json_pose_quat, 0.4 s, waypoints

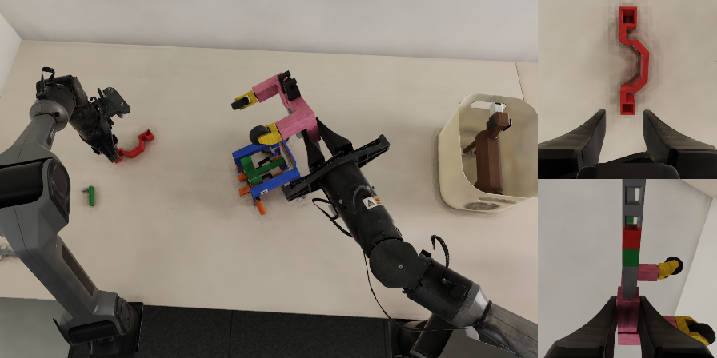R 281 -51 366, 87 48 -8, -49 86 -16, 17. L 384 394 66, 2 1 -100, -75 -66 -2, 34. Camera -3 0 878, 37 2 -93, 6 -100 0
{"right": {"position": [0.281, -0.051, 0.366], "rotation": [0.667, -0.240, 0.696, 0.116], "gripper": 0.017}, "left": {"position": [0.384, 0.394, 0.066], "rotation": [0.008, -0.910, 0.415, -0.009], "gripper": 0.034}}

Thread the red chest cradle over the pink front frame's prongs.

{"right": {"position": [0.280, -0.051, 0.367], "rotation": [0.667, -0.241, 0.695, 0.117], "gripper": 0.000}, "left": {"position": [0.378, 0.395, 0.059], "rotation": [-0.002, -0.912, 0.411, 0.002], "gripper": 0.035}}
